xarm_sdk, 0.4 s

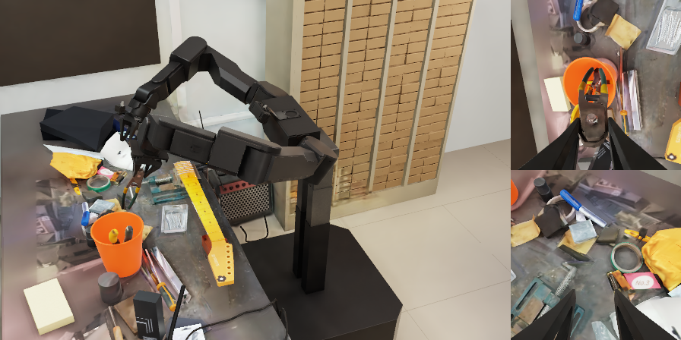R 630 -208 184, 56 35 -75, 52 -85 -1, 39. L 639 207 318, 36 -16 -92, -93 -3 -36, 28. Base. Camera 770 1609 1267, -26 -78 -56, -95 32 0
right.set_servo_cartesian([629.5, -207.7, 184.0, -179.5, -41.3, 31.2])
right.set_gripper_position(327)
left.set_servo_cartesian([638.7, 206.6, 317.6, -158.7, -9.4, -91.7])
left.set_gripper_position(241)
base.move(0.0, 0.0, 0.0)

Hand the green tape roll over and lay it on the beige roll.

right.set_servo_cartesian([657.5, -205.3, 155.3, -179.8, -41.7, 26.1])
right.set_gripper_position(329)
left.set_servo_cartesian([661.3, 204.2, 297.3, -160.9, -2.9, -89.2])
left.set_gripper_position(0)
